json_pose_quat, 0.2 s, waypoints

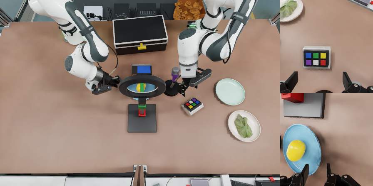R 472 -132 107, -4 50 -86, 9 -86 -50, 40. L 551 302 182, 42 26 -87, 54 -84 1, 89. Camera 820 19 943, -33 -1 -94, 0 100 -1
{"right": {"position": [0.472, -0.132, 0.107], "rotation": [0.260, -0.964, -0.050, 0.007], "gripper": 0.040}, "left": {"position": [0.551, 0.302, 0.182], "rotation": [0.068, -0.928, -0.271, -0.248], "gripper": 0.089}}

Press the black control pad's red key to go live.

{"done": true}
